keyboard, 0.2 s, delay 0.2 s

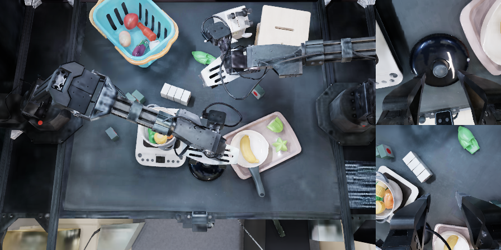R 63 836 377, -34 91 24, 85 18 50, 39. L 51 955 158, 1 100 0, 98 -1 -17, 49. Camera 1000, -1 96 27, 100 1 0

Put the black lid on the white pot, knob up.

R> x1 L> f2 s1
